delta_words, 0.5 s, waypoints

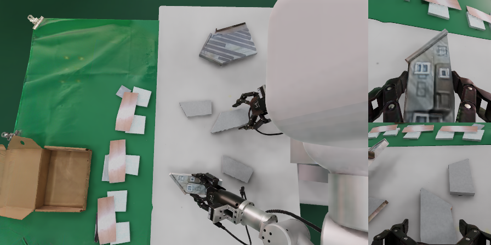R 216 942 192, -59 77 -23, -18 16 97, 94. L 38 928 -73, -62 73 29, 8 -30 95, 71. Camera 990, 0 98 18, 100 0 0

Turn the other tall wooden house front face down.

R left 66 up 28 near 12 tipnear 26 cw 12 tipright 10 open 10 L left 3 up 34 away 80 tipaway 30 ccw 8 tipright 9 close 16
